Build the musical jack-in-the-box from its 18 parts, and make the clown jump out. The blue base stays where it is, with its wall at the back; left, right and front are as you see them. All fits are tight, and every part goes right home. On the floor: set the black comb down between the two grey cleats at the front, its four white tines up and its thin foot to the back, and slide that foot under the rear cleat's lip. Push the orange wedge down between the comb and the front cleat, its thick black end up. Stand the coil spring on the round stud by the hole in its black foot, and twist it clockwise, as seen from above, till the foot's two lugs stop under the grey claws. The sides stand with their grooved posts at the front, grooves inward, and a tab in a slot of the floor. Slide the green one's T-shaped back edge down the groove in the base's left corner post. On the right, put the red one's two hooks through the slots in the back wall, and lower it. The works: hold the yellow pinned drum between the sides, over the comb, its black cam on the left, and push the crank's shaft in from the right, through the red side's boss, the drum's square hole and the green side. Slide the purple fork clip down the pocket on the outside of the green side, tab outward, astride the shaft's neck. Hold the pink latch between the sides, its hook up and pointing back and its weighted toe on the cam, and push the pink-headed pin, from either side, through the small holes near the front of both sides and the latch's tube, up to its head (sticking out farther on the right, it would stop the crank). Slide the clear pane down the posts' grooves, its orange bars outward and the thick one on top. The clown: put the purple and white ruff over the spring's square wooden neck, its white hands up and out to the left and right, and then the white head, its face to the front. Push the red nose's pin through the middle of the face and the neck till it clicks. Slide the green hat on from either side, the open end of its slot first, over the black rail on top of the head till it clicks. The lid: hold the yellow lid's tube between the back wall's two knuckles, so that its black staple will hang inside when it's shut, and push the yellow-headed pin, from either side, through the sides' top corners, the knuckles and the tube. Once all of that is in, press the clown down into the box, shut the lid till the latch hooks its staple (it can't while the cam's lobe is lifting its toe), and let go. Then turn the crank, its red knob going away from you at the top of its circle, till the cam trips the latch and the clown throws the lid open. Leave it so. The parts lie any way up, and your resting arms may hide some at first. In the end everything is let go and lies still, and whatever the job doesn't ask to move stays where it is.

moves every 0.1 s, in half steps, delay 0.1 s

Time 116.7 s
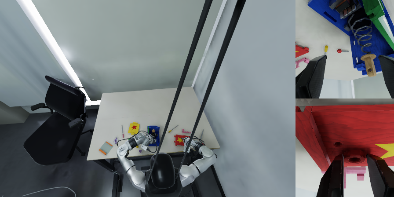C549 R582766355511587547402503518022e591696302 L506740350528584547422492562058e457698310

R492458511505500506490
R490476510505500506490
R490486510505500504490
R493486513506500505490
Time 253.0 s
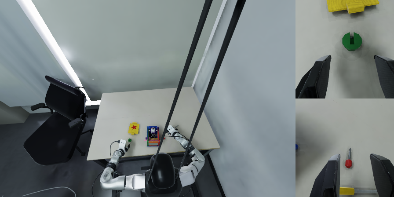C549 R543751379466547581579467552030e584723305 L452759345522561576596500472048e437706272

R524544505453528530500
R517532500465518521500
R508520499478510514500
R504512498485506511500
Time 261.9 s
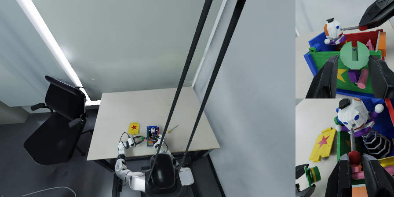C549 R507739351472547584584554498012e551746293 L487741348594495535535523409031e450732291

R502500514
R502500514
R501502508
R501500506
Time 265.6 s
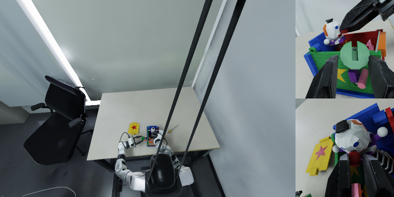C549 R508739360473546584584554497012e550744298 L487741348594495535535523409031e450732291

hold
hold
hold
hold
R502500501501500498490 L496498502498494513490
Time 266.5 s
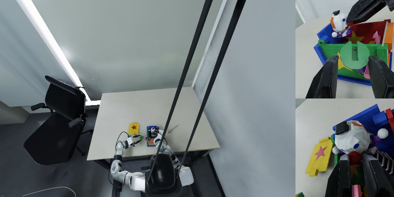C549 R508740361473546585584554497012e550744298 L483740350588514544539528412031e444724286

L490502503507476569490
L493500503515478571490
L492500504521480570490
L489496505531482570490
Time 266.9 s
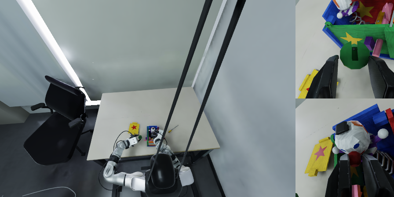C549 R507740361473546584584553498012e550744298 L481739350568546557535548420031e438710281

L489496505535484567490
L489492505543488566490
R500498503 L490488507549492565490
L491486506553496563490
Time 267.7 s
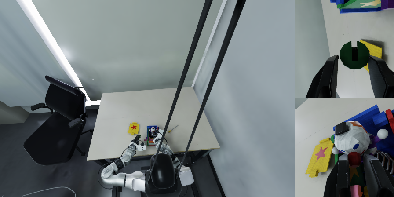C549 R508739361473546585584554497018e550744298 L478737351526541587487591461031e437705278

R502490474 L509474504566516548490e501540498
R505482459 L513474502568522547490
R505478449 L513472502570526546490
R497474453504484498514 L516468502571532545490
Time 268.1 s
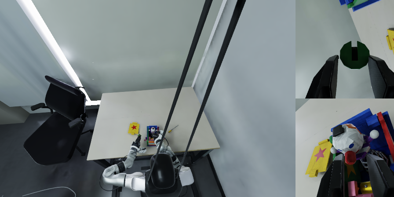C549 R510737358475546585584554495022e551744298 L480734351528515595459591497031e438710278

R488470462510470497514 L520480497567534541490
R475470470516452495507 L525486493562540540490
R467464474522442494500 L525490493559542541490
R466470478522434494500 L524492490554546542490
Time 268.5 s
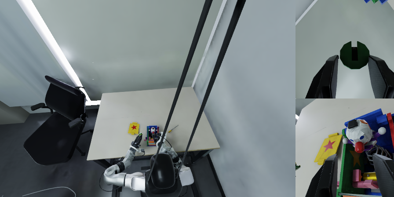C549 R509732353461540583585551514035e556743299 L483729352547487588444572540031e438714279

R471476482519432494500 L526494492552548540490
R479480482513430499500 L524500490547552541490
R487478481508432503500 L523504492543552543490
R494476478501432508500 L521506491533554546490
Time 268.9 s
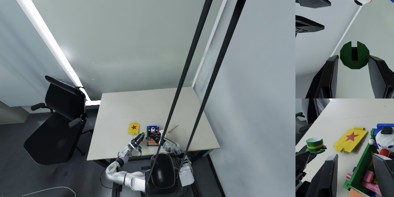C549 R505727351432532566572544553035e567737304 L488726351574476563449541575031e440716284

R493472475497430510500 L520508492526556549490
R485482479493442510500 L515510493517548542490
R481494486491454506500 L510514497509538536490
R486502492493474503500 L502514497504522522490
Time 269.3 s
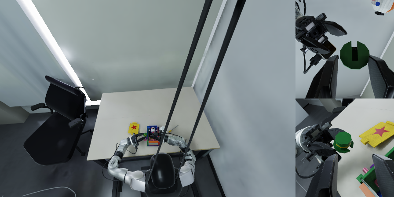C549 R502722347411528535545548576035e573730309 L492726349594489533469516594031e442714291

R497510498494490498500 L500510500501508513490
R502506497 L497508500
hold
hold
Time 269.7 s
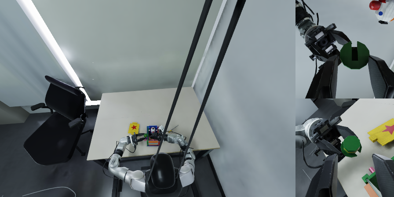C549 R501723347408528528539549578035e572728311 L492727349596496526475514596031e443713293

hold
hold
hold
hold
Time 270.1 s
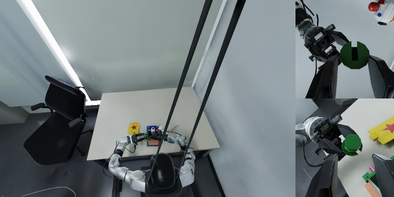C549 R501723346408529528539550578035e572728311 L492728349596497526474514596031e443713293

hold
hold
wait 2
R486506505
R474510508498498499500
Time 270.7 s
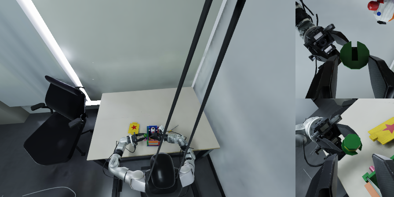C549 R501723347408529528539550577035e572728311 L492727349596497526474514596031e443713293

R476510510
R477510508
R475510507500498500500
R474508506
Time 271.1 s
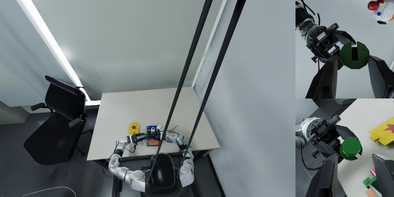C549 R498724348408529527539551577035e569729312 L492727349596497526474514596031e443713293

R482504504
R485504504
R482502504
R480504503
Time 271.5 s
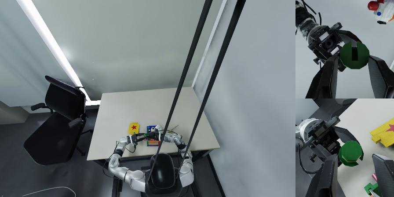C549 R495725349408529526538552576035e567729313 L492727349596497526474514596031e443713293

R485502504
R486502502
R484500501
R487500501503498500495
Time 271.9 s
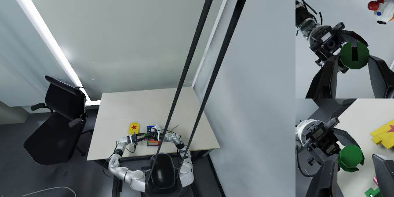C549 R493726350408529526539552576035e565729313 L492727349596497526474514596031e443713293

R493500500503498500495
R496498499503498500490
R494498498503498500490
R496498499503498500490
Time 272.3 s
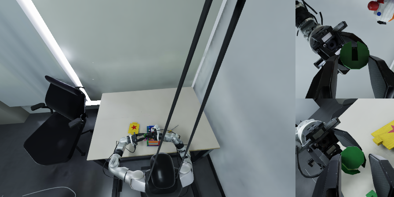C549 R492726350408529526538552577025e565729313 L492727349596497527474514596031e443713293

R497500500503500500490
R497498500503500500495
R497498500501500498495
R498500499501500498495
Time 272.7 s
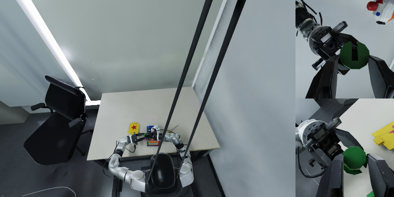C549 R492726350408529525537552577023e565729314 L492727349596497527474514596031e443713293

R498500499500500500505
hold
hold
L501500498500500500514
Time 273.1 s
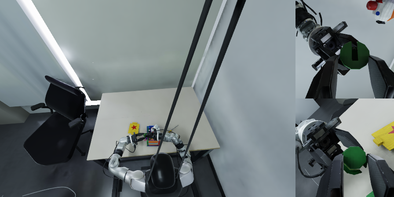C549 R492726350408529526538551577023e564729314 L492727349596497527474514596031e443713293

L500500500500500500511
L490500500500500500506
L477502501
L464502496
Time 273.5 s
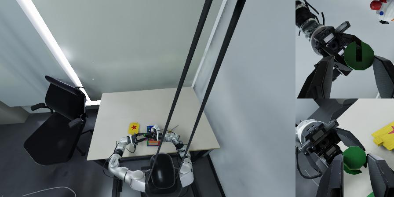C549 R491726350408529526538551577023e564729314 L492727348597497525476513596040e443713293

L451502492
R508498513503500492500 L459502502490494500500
R512498524508502486500 L472502514482490501500
R517500535512502474500 L482504529465486504500
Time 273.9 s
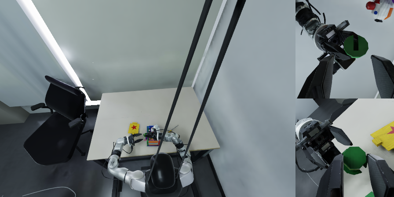C549 R492726351409531527539549578023e564727315 L486727348597498526475516596040e442712292

R517504537514500468500 L485508534452482505500
R520506537515500462500 L490512537446480506500
R519510531515502462500 L493516537444480506500
R520514527514502461500 L497516538444480506500
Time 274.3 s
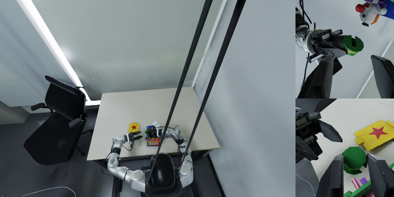C549 R495725357416544530547533582023e564719319 L485727353594508532467537587040e443709294

R518514526515502462500 L503518540442480505500
R520516530517504460500 L504516535449482505500
R520520530517504460500 L503516530458486504500
R519520529515504466500 L497514518474490501500
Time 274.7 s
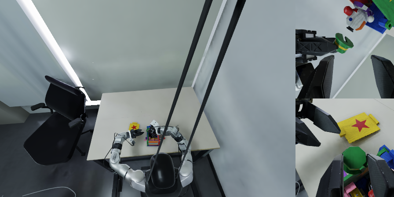C549 R497727361428559536553513584023e562712322 L487729359591521536459559569040e445705299

R517520527510504473500 L497510508487494501500
R513514519506502485500 L493506503494494501500
R508506513503502492500 L496504502
R503500507 L495502504
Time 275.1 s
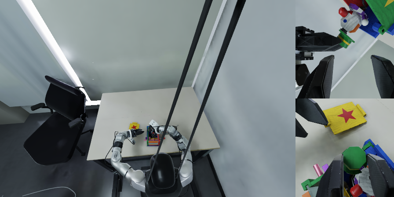C549 R499730364437567540554501584023e560708323 L487730361590525537456564563040e447705301

R503496507 L495502504
R501494506
R501494506
R500496503
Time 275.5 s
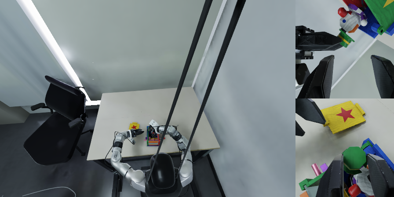C549 R500730365437567540555501584023e560708323 L487730361589525537456565562040e447705301

hold
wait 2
R504502501500496500507
R508506499500494500500
R507508500
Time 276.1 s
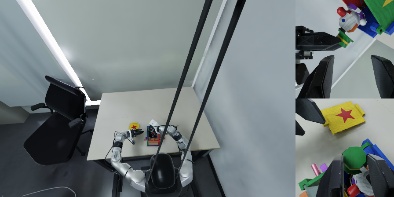C549 R500730365437567540554500584023e561708323 L486730361589525538455565562040e447705301

R503510500
R504510498
R507508497
R508504499
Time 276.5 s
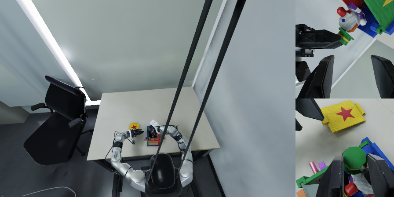C549 R501731365437567539553500585023e562708323 L486730361589525538455565562040e447705301

R510504500
R506504502
R503504502
R504506505
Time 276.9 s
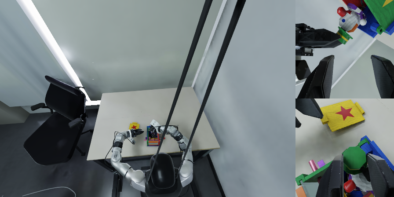C549 R502731365436566539552500585023e562708323 L486730361589525538455565562040e447705301

R503504507
R503502507
R503502507
R501502506500512500500
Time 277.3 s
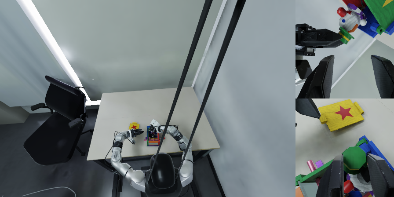C549 R502731366436567539552500585023e562708323 L487730361589525538455565562040e447705301

R504502505500524500500
R504500501500532500500
R509500501500534500500
R509498501499522502500
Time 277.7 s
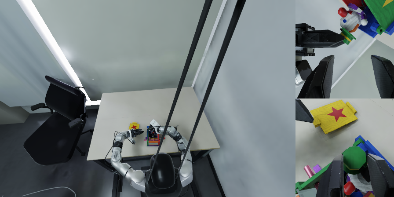C549 R502732367443567548563499578023e560710323 L487730361589525538455565562040e447705301

R510500500497510500500
R508502499
R508502499
R507502497
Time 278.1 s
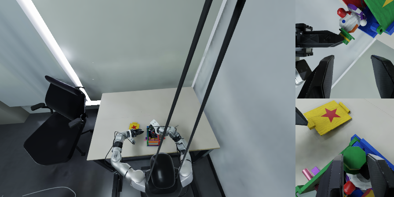C549 R503731367446567551568499573023e559712323 L487730361589525538455565562040e447705301

R504502498
hold
hold
hold
hold
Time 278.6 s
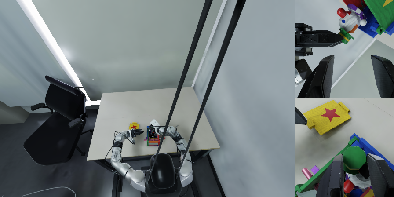C549 R503731367446567551568499573023e559712323 L487730361589525538455565562040e447705301

hold
hold
hold
R506502499
R508500499500502500500
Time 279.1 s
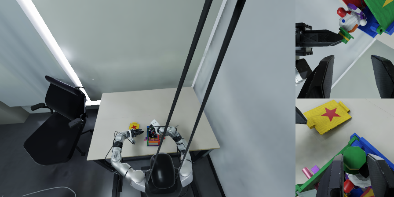C549 R503731367446567551568500573023e560713322 L487730361589525538455565562040e447705301

R511500498500504500500
R514502501
R514502501500504500500
R516500502
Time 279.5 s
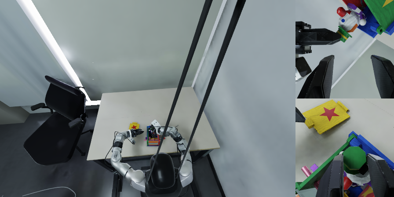C549 R505731367446566552570500572023e561713322 L487730361589525538455565562040e447705301

R513500499e520494497
R511502498e520492497
R510502500
R504500498
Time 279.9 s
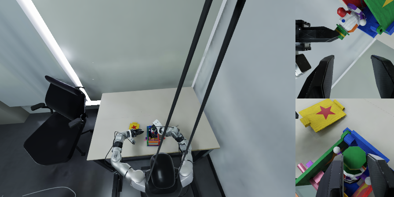C549 R508731367447566553571500571023e564713322 L487730361589525538455565562040e447705301

R503502500
R503502500
R503502502
R503502502
R503502502
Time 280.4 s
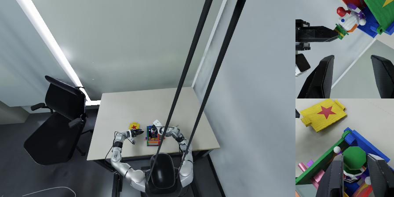C549 R508731366446566552570501571023e564712321 L487730361589525538455565562040e447705301

R503502502
hold
R502500501500500500514 L486500499507498487508
R500500500500500500511 L471498499512496474508
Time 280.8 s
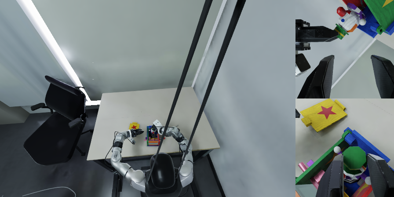C549 R508731366446566552570501571025e564712321 L486730361589525538456565562042e447706301

R502490494502500501505 L454494499516490455505
R505482489 L447486498518484441500
R510470480 L445488497514478433500
R515464476 L444484499512472432500
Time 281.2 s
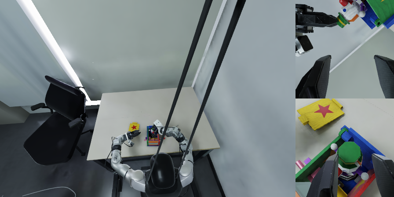C549 R510730366448567553571499571033e565712321 L479732360590498544470572563047e446712298

R507468480498496506500 L448484500505468432500
R499472487499494509500e516482499 L451486499499466433500
R491474496498490513467e514478498 L457490498493466435500
R490474500497488515467 L462492497487468436500
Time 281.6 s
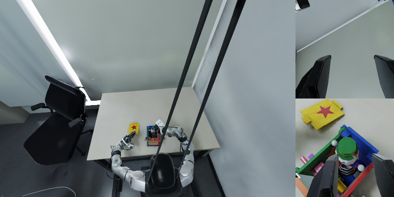C549 R512725364446566553570500571026e567710321 L470732359572466561488580559047e446721294

R483478503494486518482 L468496496481468437500
R486478512497488518500 L468496496479468438500
R485480514499488519500 L472502497475470440500
R485478517500490517500 L475502497472472440500
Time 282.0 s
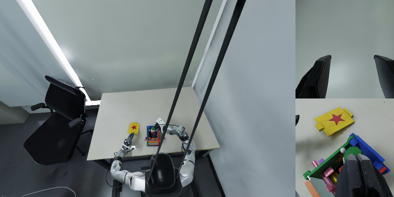C549 R510722365436562546564510576000e569707321 L465734358542454578509588547047e444726286

R487482515498492513500 L478508496468474442500e494516454
R489482512499494509500 L481512496465476443500e496514455
R491490506500496507500 L485514497464480441500
R494494501 L490510500465482440500
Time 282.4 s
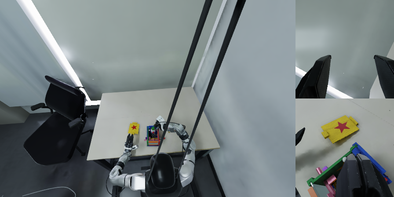C549 R508719367430558543560514579000e568705321 L461737358512462592534589532047e443728279

R496496499 L492520497461484442500
R496498499 L492524497458486442500
R496498499 L497530498458492442500
L498532499459494441500
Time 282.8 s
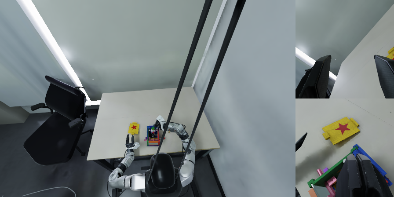C549 R508719367429557542560515579000e568705321 L459742358492485599562577517047e443729275

L498536499459496441500
L498538499459498441500
L499540502460502439500
L500542503463504439500
